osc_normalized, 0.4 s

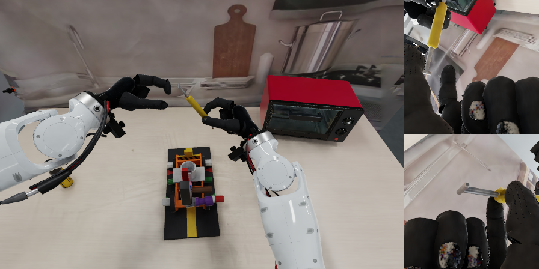R 530 -15 314, 2 97 23, -100 2 1, 11, tips 2 -145 188, 7 -164 182, -4 -127 90, 6 -125 86, 10 -127 69. L 518 81 376, -8 -95 -31, 99 -11 7, 28, tips -26 139 190, -22 172 182, -11 134 94, -1 132 79, 10 126 67. Camera 93 -15 699, 68 1 -73, 0 -100 -2

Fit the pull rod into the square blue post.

[0.000, 0.000, 0.000, 0.000, 0.000, 0.000, 1.00, 0.000, 0.000, 0.000, 0.000, 0.000, 0.000, 0.000, 0.000, 0.000, 0.000, 0.000, 0.000, 0.000, 0.000, 0.000, 0.050, -0.110, -0.055, -0.060, 0.078, 0.080, 0.41, 0.000, 0.000, 0.000, 0.000, 0.000, 0.000, 0.000, 0.000, 0.000, 0.000, 0.000, 0.000, 0.000, 0.000, 0.000]
